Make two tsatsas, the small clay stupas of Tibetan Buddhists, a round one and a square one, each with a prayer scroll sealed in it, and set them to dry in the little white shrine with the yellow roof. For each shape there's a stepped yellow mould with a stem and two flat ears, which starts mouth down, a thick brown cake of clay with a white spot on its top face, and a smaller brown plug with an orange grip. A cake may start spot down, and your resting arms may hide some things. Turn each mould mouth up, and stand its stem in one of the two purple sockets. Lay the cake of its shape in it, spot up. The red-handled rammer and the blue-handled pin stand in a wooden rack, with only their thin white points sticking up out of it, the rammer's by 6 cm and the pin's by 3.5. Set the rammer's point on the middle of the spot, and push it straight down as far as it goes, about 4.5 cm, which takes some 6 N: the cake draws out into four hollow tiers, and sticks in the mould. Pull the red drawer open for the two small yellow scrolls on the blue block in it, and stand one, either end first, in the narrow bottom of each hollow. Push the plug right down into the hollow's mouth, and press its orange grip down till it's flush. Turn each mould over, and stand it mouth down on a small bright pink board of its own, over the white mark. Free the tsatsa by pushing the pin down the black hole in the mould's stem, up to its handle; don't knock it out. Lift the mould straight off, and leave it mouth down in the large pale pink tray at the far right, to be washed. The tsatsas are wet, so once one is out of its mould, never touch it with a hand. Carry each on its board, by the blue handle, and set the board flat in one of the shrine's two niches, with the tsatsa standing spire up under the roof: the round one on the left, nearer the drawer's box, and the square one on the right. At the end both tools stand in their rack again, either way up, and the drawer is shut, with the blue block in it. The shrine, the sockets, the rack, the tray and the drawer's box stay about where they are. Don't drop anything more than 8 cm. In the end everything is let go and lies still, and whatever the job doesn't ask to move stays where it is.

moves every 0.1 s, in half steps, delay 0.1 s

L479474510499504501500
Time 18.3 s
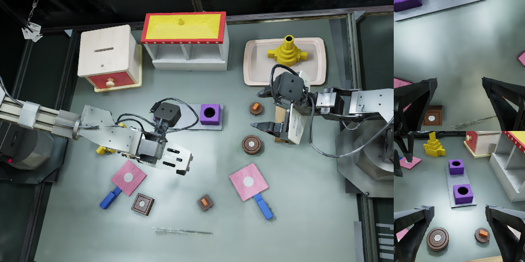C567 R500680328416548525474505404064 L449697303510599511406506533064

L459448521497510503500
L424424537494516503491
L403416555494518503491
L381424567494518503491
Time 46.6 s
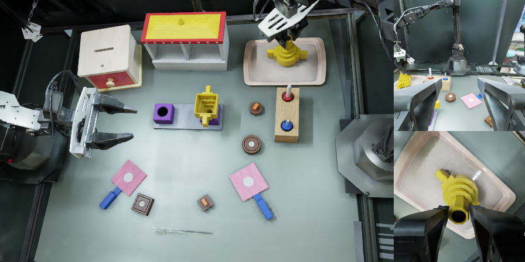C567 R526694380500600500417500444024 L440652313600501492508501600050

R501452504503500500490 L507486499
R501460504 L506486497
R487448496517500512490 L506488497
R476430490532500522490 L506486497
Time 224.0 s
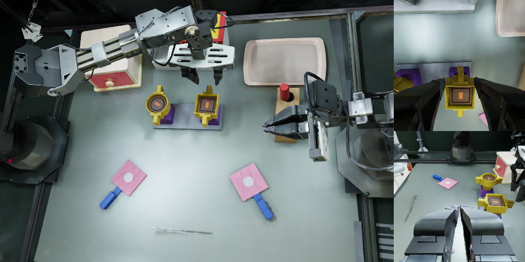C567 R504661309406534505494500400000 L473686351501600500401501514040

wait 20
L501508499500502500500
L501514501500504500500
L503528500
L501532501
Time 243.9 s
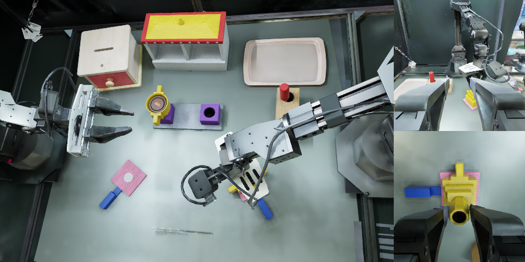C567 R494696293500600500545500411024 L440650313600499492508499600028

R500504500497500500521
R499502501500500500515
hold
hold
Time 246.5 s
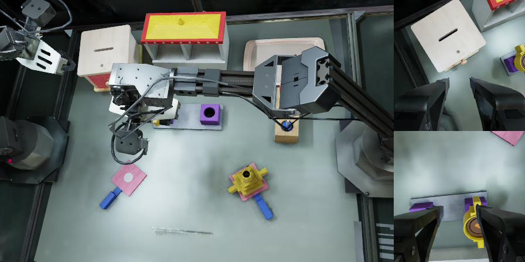C567 R441685329503600501599498485040 L391661359521591536414500551028

R473516515500486506500 L503488509
R484496501500494506500 L501488507
R489478500501498507500 L500492506
R493478498 L500496503
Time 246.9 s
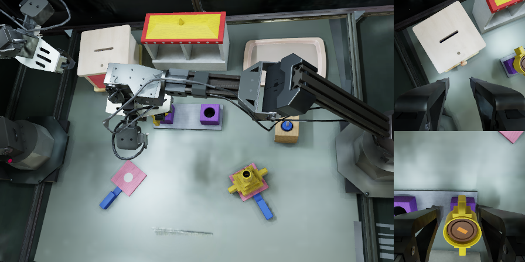C567 R439690331503600501600498491040 L391660360522590537413500550028

R493478498
R493478498
R494478497
R494482497
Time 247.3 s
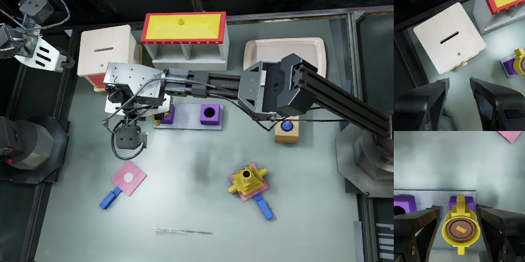C567 R438689331502600501600499491040 L391660360522590538413500549028

R496484496
R497488497
R499488499
R499490499
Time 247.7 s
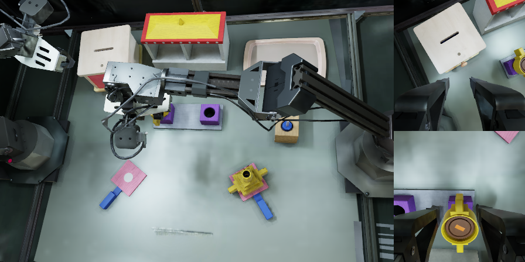C567 R438688331500600501600500491040 L391660360522590538413500549028

R500496497
hold
hold
hold
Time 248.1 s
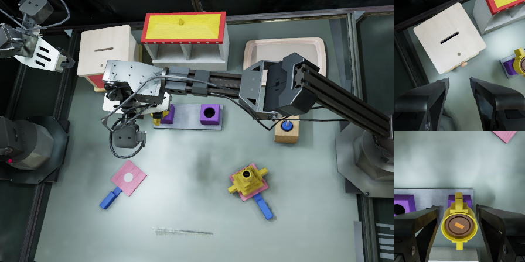C567 R438687331500600501600500491040 L391660360522590538413500549028

hold
R500508497
R500516497
R501526496
R504534499
R503530500
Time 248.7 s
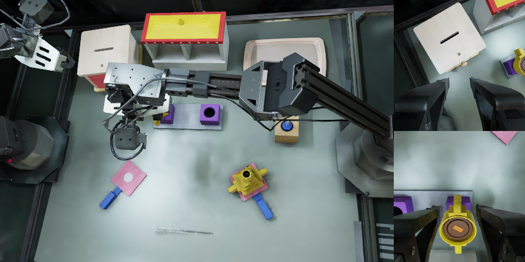C567 R437690331499600501600501491040 L391660360522590538413500549028

R503528500
R504524501
R506528500
R506526500
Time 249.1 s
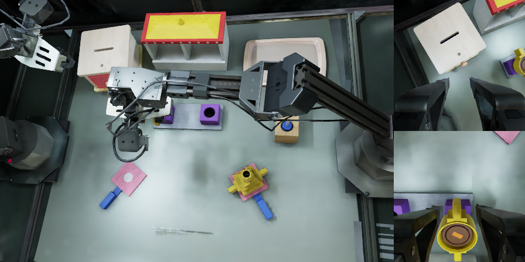C567 R437693331499600501600501491040 L391660360522590538413500549028

R506520500
R504520501
R506520500
R506516500
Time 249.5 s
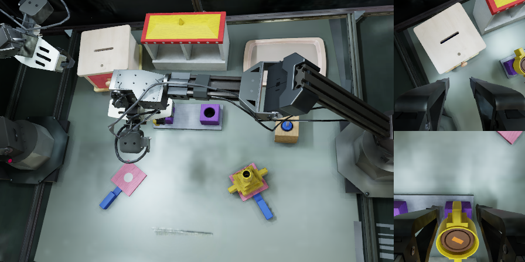C567 R437695331499600501600501491040 L391660360522590538413500549028

R506514500
R506510500
R506510500
R506510500
R506510500
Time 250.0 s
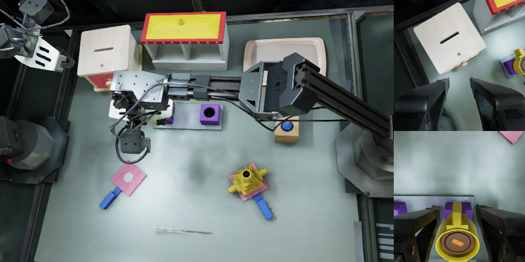C567 R437696330499600501600501491040 L391660360522590538413500549028

R504508501
R501506501
hold
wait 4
R501502501499502499461
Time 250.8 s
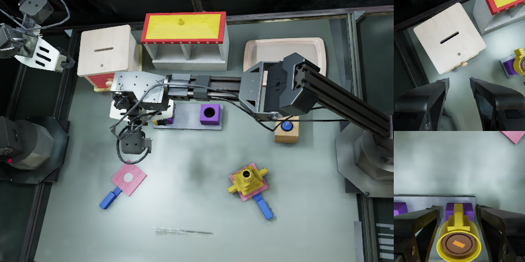C567 R437696330499600501600501491040 L391660360522590538413500549028

R500504500499502499461
R500504500499500499475
R497502503500502500489
R499502501500502500489
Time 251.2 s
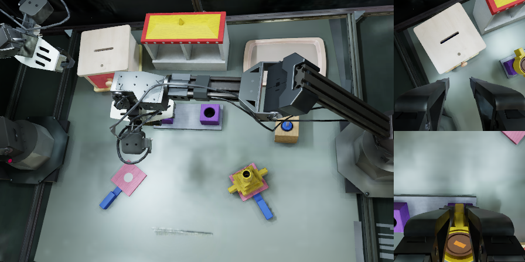C567 R438696330500600501600500491012 L391660360522590538413500549028

R497502503500502500489
hold
hold
hold
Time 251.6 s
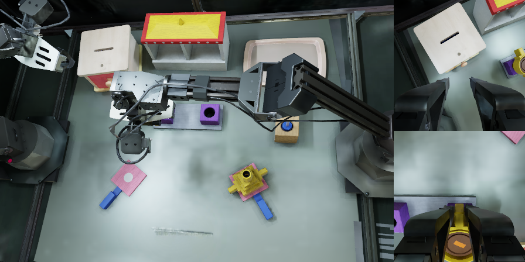C567 R437696330500600501600500491012 L391660360522590538413500549028

R501504501
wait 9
R499496501500500503490
R496490501
R496486501
R497484500
R497476500
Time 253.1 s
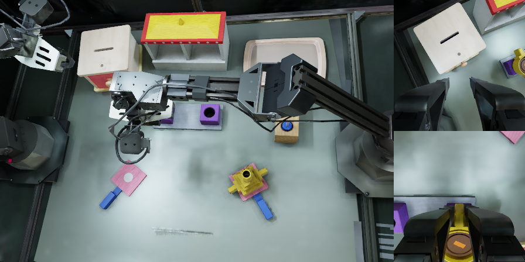C567 R437696330500600501600500491012 L391660360522590538413500549028

R496470499
R497464500
R499462499
R499458499 L507496493504510487500
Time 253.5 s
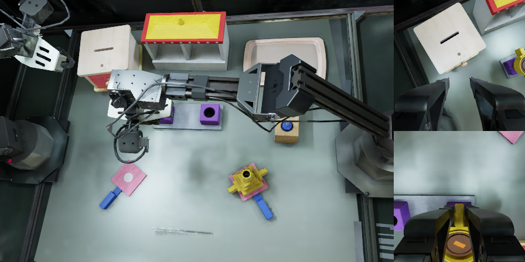C567 R437694330501600501600499491012 L391660360522590538413500549028

R497452500 L514492486509518478500
R499448499 L522496471515530463505
R501448499 L529500458519538456505
R501446499 L538502450522544451505
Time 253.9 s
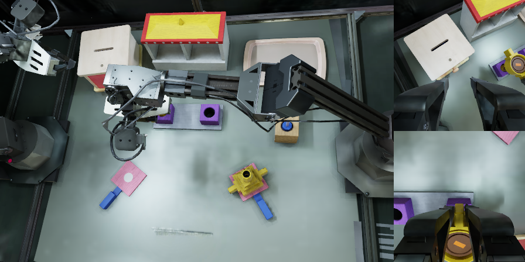C567 R437689330501600501600499490012 L395657357545580540422513562033

R503444497500498500490 L542506443522546451500
R509428494501512513490 L543510439523546452500
R513416490502526526490 L546512433523546452500
R520400483502540545490 L551512426523548452506
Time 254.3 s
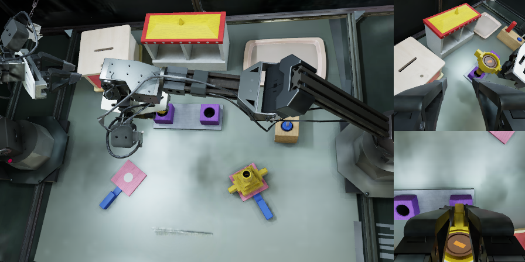C567 R438682330497600501598503483012 L403657347577555533449522583035

R527394476500546555490 L554514420523548452506
R533406471496548562490 L562516412522548454507
R536418465492544564490 L570520402523550455500
R536432465488542565490 L580526392528548459500
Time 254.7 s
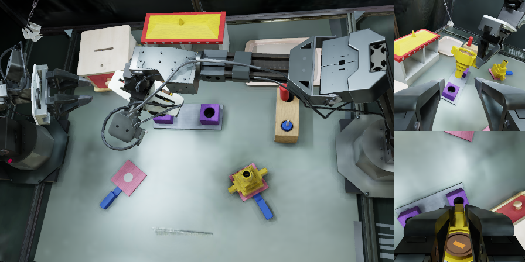C567 R443669328465594506582534453012 L414657333596525513482519597044

R533440465485540565490 L584528388529544461500
R533446465479538565490 L589530408523528466500
R533450465475536563490 L589530431522516471500
R535454467471532565490 L580520462513506482500
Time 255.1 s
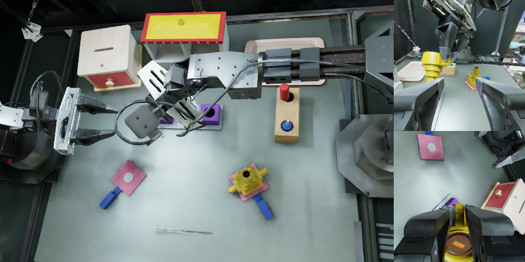C567 R449661323435575509549551429012 L430662315600504493507502600044

R536458468468530565490 L574502481504502490500
R532464469468524559490 L545496495
R527470471471516550490 L518496499
R532470469462514559490 L504496501
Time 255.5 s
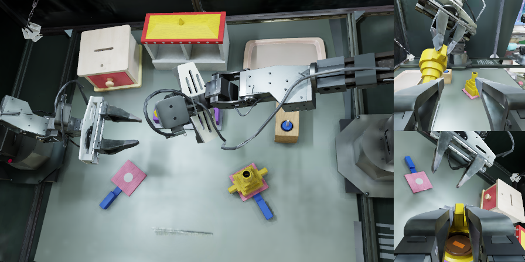C567 R454656319414550510517546413012 L439663313600501492508500600044

R539468465449516568490 L501494501
R539468465444514568490 L500494503
R537474470444510563490 L500496503
R529482478454504550490 L500496503
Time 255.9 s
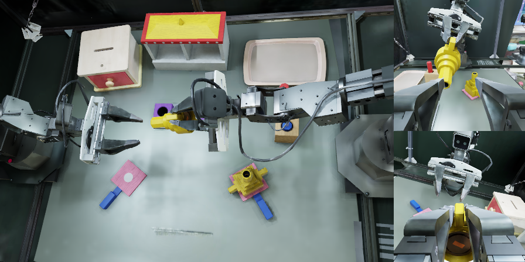C567 R460652314402517508495517402012 L440663313600500492508500600044

R523488481463500542490 L499496501
R514498486478498524490
R506506489491498508490
R502508490
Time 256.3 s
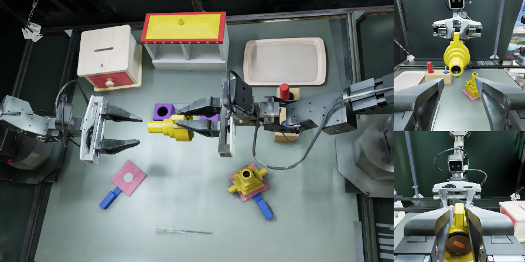C567 R462649313400499507493499400012 L439663313600500492508500600044

R502508490
R502508493
R502510493
R502508493
R500506494
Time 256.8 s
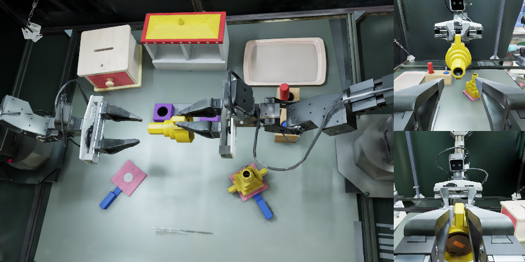C567 R462650312400500507493499400012 L439662313600500492508500600044

hold
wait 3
L507502499
L514500497
L527500496
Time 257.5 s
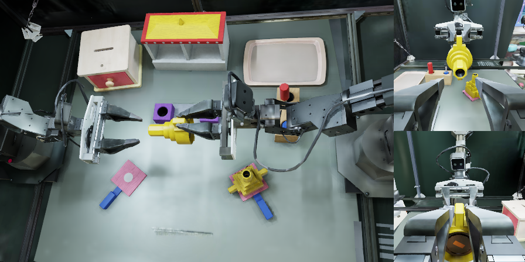C567 R462650312400500506494499400012 L440662313600500492508500600044

L535500496
L531502498
L527498499
L526498498
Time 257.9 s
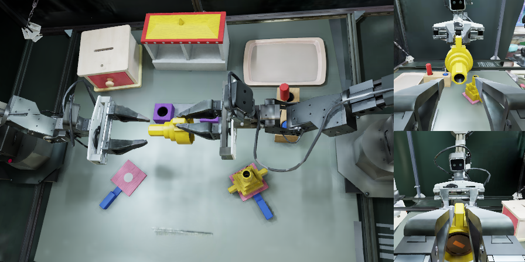C567 R462650312400500506494499400012 L445662312600500492508500600044

L524500499
L521502499
L518502499
L517500500
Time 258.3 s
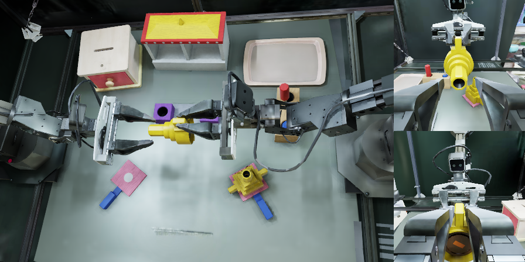C567 R462650312400500506494499400012 L448662312600500492508500600044

L520500500
L514500500
L507500502
L504500501
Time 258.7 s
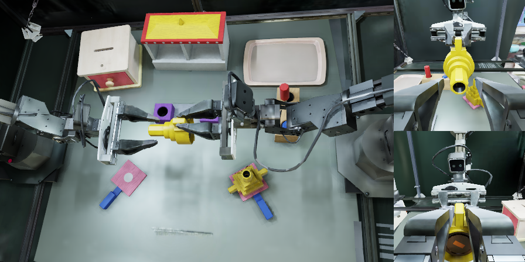C567 R462650312400500506494499400012 L450662312600500492508500600044

L504498501
L504500501
L504500501
hold
L503500500499500501468
L501500499500502500468
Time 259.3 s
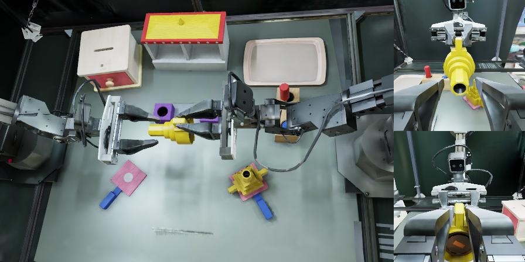C567 R462650312400500506494499400012 L450662312600500492508500600032

L500500500500502500480
L500500500500500500489
L500500497500500500489
L500498500500500500489
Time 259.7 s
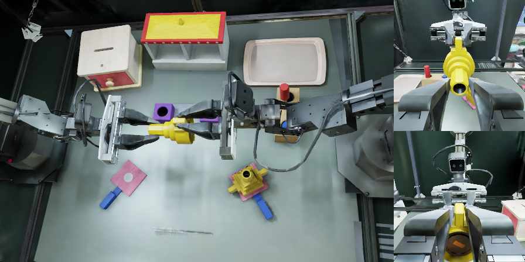C567 R462650312400500507493499400012 L450663312600500492508500600024

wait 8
R500498500500500500518
R501498499500500500518
R500500500500500500514
hold
hold
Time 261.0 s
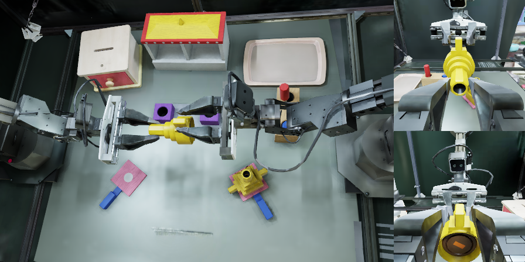C567 R462650312400500506494499400028 L450663312600501492508500600024

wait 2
R524500499 L482498501
R547500497 L463498502
R559500495 L451500498506502509490
R562504495 L448506492508504520490
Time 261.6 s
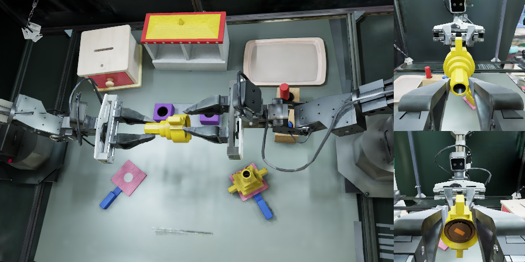C567 R468649312400499507493499400028 L446660313600500492508499600024

R541506496 L441516479518510538490
R520506498 L433528468526516556490
R506508497 L423544460531522573490
R503508497 L420546458534526581490
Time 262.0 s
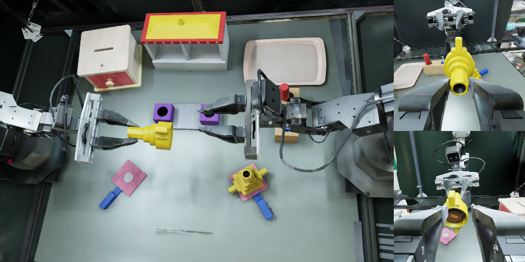C567 R473649311400499507493499400028 L435663309594530487518488598024

R501508499 L434542464530524571490
R501506499 L449534476527520557490
R500506500 L456534481526518556490
L457536478526520561490
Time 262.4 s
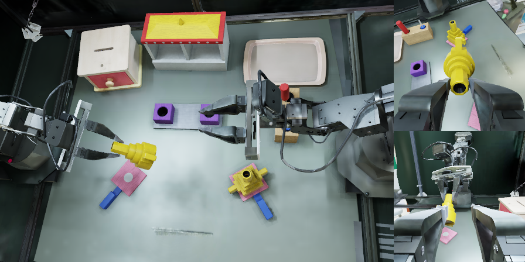C567 R474650311400499506494499400028 L425669304573566484536483592024

L458544477526522567490
L459546478526522567490
L462550481526520570490
L465550484526520570490
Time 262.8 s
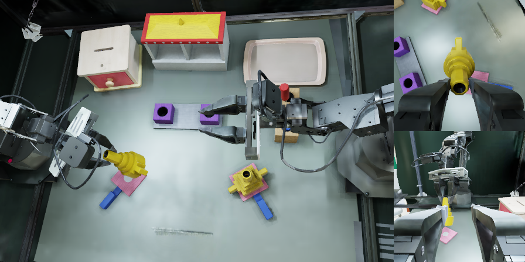C567 R474650311400500506494499400028 L418677301540591489554486583024

L471554487524518568490
L473556490523516567490
L483564491515510544490
L490570496508504523490
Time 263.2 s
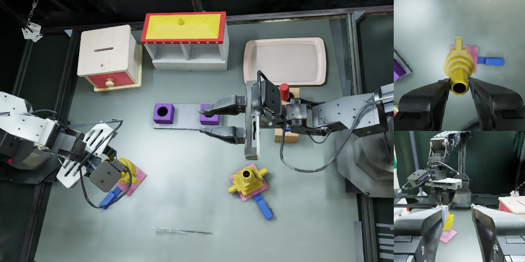C567 R474650311400500506494499400028 L414686300504600500564498577024

L496546499503502509490
L490528501501502507490
L486516503501500507490
L486514503
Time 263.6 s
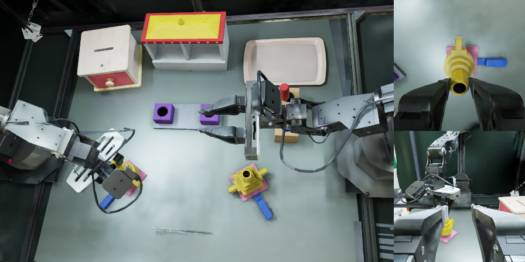C567 R474650311400500506494499400028 L415690299503600500565498576024

L486514503
L486514503
L489510503
L493504501
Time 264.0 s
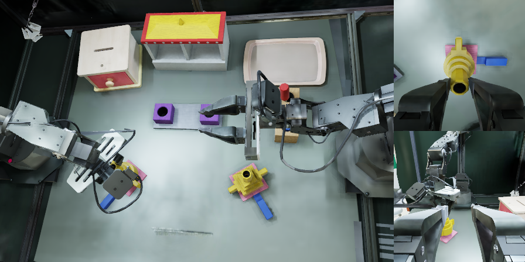C567 R474650311400500506494499400028 L414691299501600501565499576024

L494502500
hold
hold
hold
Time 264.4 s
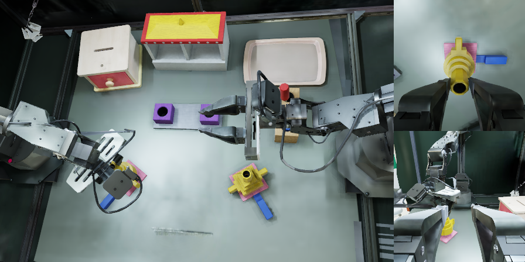C567 R474650311400500506494499400028 L413692299500600501565499576024

hold
L499500496499502501490
L499502496497502503490
L500506497
L501510499
L503512500
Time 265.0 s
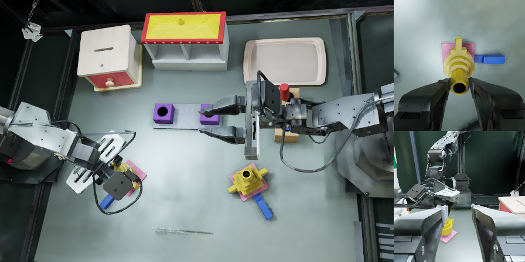C567 R474650311400500506494499400029 L413692299498600500565501576024

L503516500
L504514501
L503514500
L500514500
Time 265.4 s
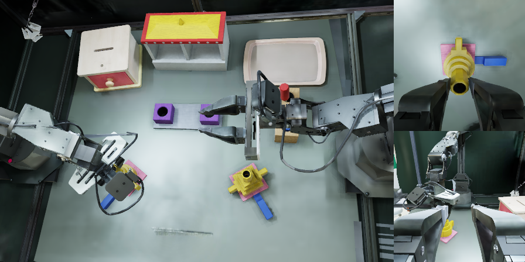C567 R474650311400500506494499400029 L413695299498600500565501576024

L503512500
L503506500
L503504500
L503504500
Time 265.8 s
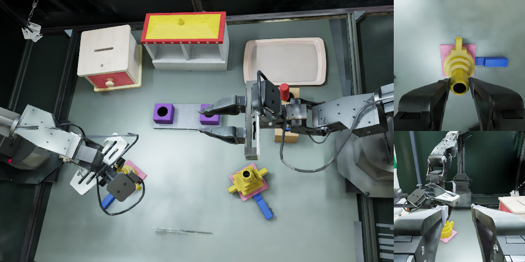C567 R474650311400500506494499400029 L413696299499600500565501576024

L503504500
L503504500
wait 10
L500504500500500500521
L500504500500500500521
L500502500500500500515
hold
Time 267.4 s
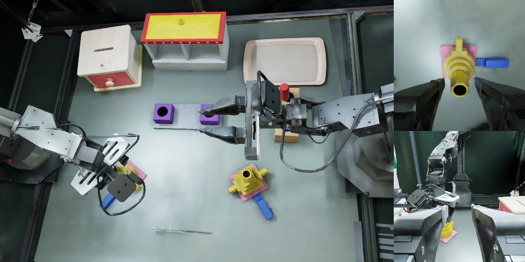C567 R474650311400500506494499400029 L413696298499600500565501576044

hold
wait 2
R532500508505502485500 L507484499497500497500
R565502521509506466500 L516470496496500493500
R600522531509508444500 L516462496497500491500
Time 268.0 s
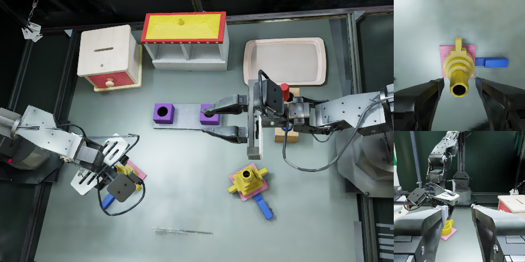C567 R478649312401508507493503400029 L413696298498600499566502575044

R621544539508512428500 L516456499499500493500
R621556539506512422505 L508454500
R612556539504512421505 L503452503500498500500
R596556533499510421500 L503458503
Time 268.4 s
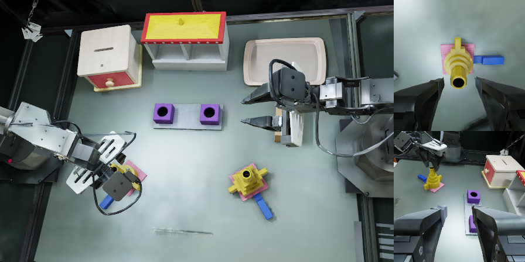C567 R499659319415550515490512401033 L412691298498600499566502575044

R584554527493508421500 L504466501500498500500
R570552521487508423500 L507476502
R561556517483506422500 L510480502
R551556512479504423500 L511484500
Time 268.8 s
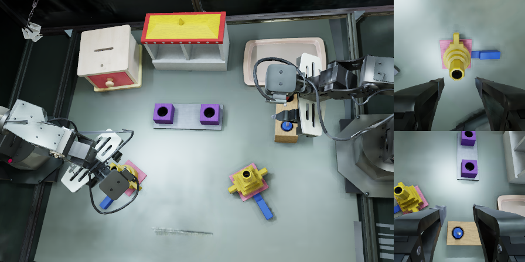C567 R513670323449585514491511401033 L411689299496600500566503575044

R542556509477504425500 L513484499
R532558508479504429500 L513484499499498493500
R525560506477500433500 L514484500499498493500
R513564504485500459500 L511488500
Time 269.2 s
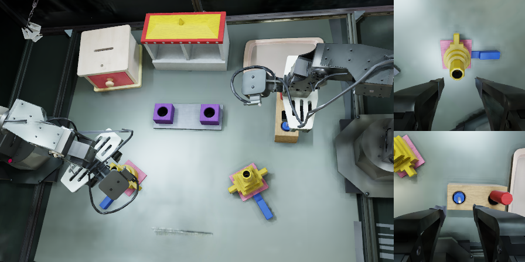C567 R520681324491600502492502400033 L412687298497600500566502575044

R503568503493500481500 L506494500
R499544501 L504496501
R504524499 L503496500
R507508499
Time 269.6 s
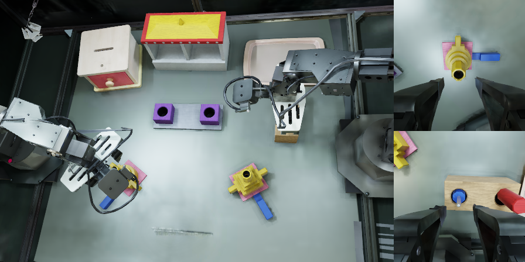C567 R519689325498600500492500400033 L413687298499600499565501576044

R509506497
R506504497
R506504497
R506504497
R504502499
hold
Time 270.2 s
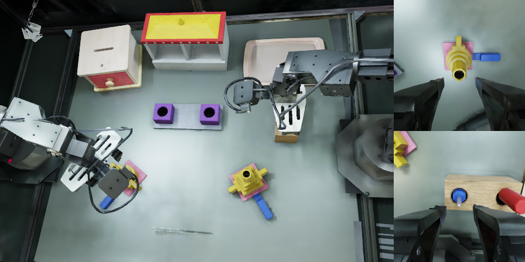C567 R520689325499600500492500400033 L413686298499600499565501576044

hold
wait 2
R500508500
R500514500
R499520501
